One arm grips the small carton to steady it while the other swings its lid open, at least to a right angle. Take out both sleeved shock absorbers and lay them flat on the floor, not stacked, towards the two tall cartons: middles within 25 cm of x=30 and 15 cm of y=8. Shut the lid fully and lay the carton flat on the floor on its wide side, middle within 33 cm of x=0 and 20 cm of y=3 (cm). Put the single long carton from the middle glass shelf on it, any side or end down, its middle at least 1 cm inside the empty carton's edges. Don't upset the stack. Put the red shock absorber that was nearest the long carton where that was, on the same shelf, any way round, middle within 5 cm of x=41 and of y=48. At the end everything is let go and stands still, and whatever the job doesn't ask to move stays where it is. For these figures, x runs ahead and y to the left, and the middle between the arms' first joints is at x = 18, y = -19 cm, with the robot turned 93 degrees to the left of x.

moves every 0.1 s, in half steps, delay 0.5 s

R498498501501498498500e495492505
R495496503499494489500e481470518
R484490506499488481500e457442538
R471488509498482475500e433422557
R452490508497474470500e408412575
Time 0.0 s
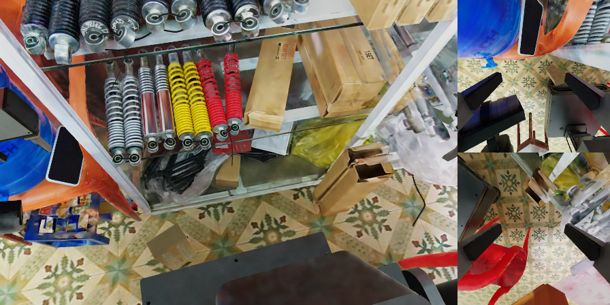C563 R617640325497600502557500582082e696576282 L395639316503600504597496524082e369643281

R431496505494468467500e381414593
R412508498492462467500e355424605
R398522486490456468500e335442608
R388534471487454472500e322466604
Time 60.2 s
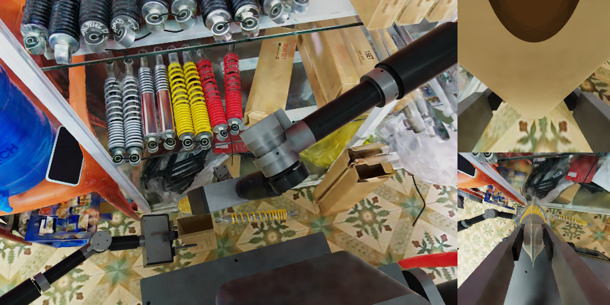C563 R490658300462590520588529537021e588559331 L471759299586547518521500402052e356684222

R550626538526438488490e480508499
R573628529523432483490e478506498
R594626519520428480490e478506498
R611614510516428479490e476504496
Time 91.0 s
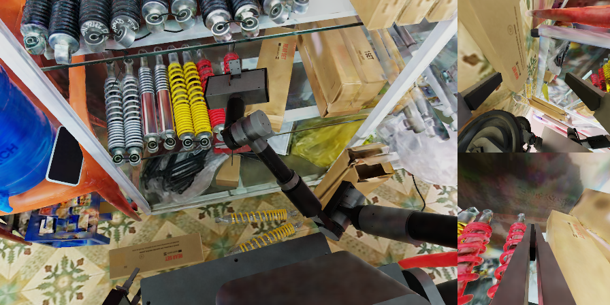C563 R509657403510528596598478496000e564687295 L428767267530538587491410542082e395679136

R529508539490514514500e485456525
R511500513497506505500e494482509
hold
hold
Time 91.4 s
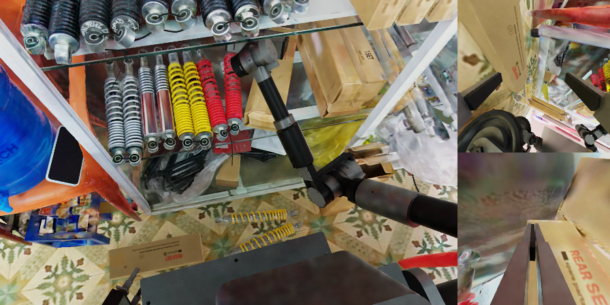C563 R529658434530543585595494470000e556671310 L428767267530538587491410542082e395679136

hold
hold
R501506511498500501500
R505512522495500503500
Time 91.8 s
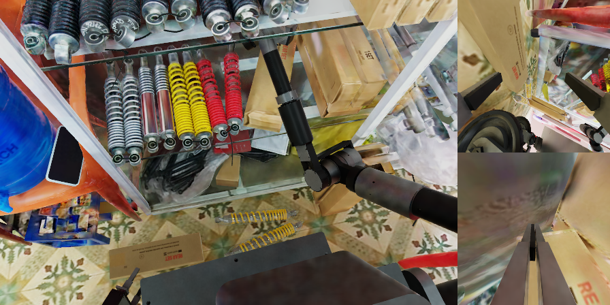C563 R535659442533551580592500462000e553662315 L428767267530538587491410542082e395679136

R506510524493502502500e529478541
R508510525493502502500e535474546
R509500521
R506504518496500501500
R505510522493500504500
R508508525493502504500e524468535
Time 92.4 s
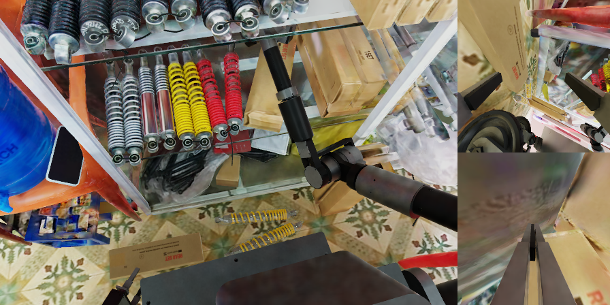C563 R534662444532554578592500462000e554660317 L428767267530538587491410542082e395679136

R508510525493502502500e528466536
R509502519
R503512505493500502500
R500524500488500505500
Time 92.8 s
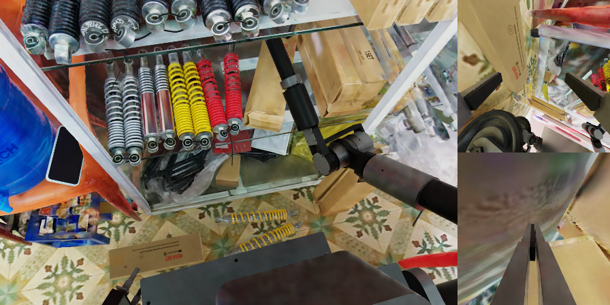C563 R535663448532556576592500461000e558656323 L428767267530538587491410542082e395679136

R500528500488500505500
R500528500488500505500e516480519
R500526500486500505500e517478521
R503510490493500502500
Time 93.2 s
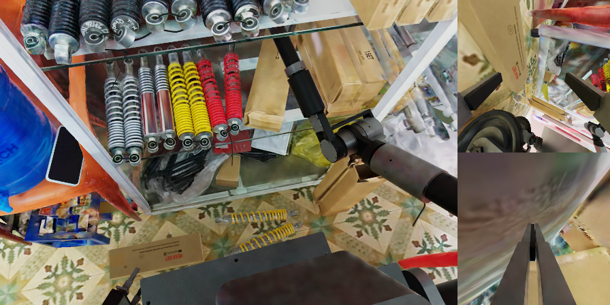C563 R537666452531561573592500461000e561650329 L428767267530538587491410542082e395679136

R497500479
R496502482
R494502482
R494502476e513518499
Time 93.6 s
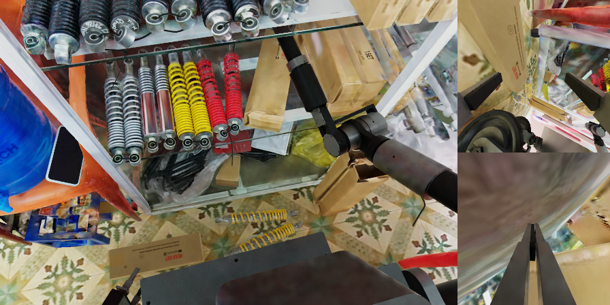C563 R536672452528569567592500461000e562648331 L428767267530538587491410542082e395679136

R493502471e517520498
R494500474
R493502473
R493504473
